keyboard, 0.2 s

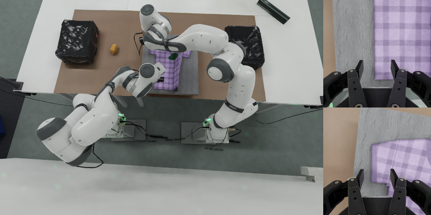R -81 960 718, -2 99 15, 99 0 11, 56. L -52 965 443, 4 95 30, 100 -2 -8, 56. Camera 1101, 0 97 25, 100 0 0

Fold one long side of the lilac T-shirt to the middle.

R> a3 f8 w1 x1 L> f6 s1 x1
